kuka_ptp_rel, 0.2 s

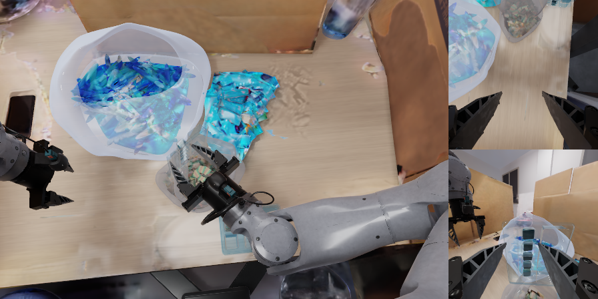R joints -26 -42 -33 -123 43 -27 -55, 363 26 235, 79 62 -3, 62 -79 1, 54. L joints -49 -45 88 -105 -59 3 -38, 349 293 163, 2 -23 -97, -100 -9 1, 70. Camera 94 -31 848, 41 -4 -91, -10 -99 0

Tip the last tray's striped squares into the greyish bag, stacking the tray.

R: PTP_REL {A1 7.29, A2 4.96, A3 -0.57, A4 -4.79, A5 10.84, A6 6.66, A7 9.06}
R: GRIP(49.1)
L: GRIP(70.4)
